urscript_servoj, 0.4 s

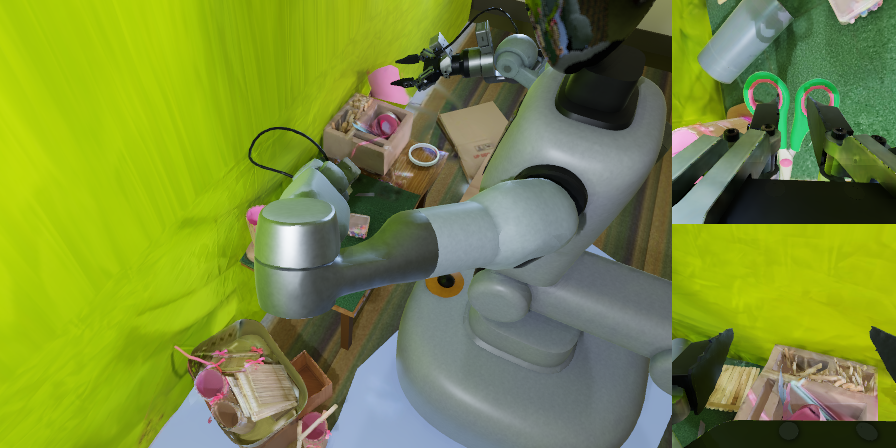R joints -96 61 71 135 39 -34 -24, 420 -325 288, 92 27 -28, 28 -96 1, 92. L joints -56 -41 108 -121 -42 24 17, 420 88 133, 29 -38 -88, -90 21 -39, 19. Camera 21 735 1042, 30 -56 -77, -88 -47 0
servoj([-1.6707, 1.0701, 1.2406, 2.3561, 0.6851, -0.6006, -0.4190]) # right
rq_move(0) # right
servoj([-0.9853, -0.7130, 1.8823, -2.1052, -0.7288, 0.4248, 0.2962]) # left
rq_move(203) # left

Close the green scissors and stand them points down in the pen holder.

servoj([-0.9953, -0.4909, 1.8985, -2.1091, -0.7896, 0.2402, 0.2302]) # left
rq_move(244) # left
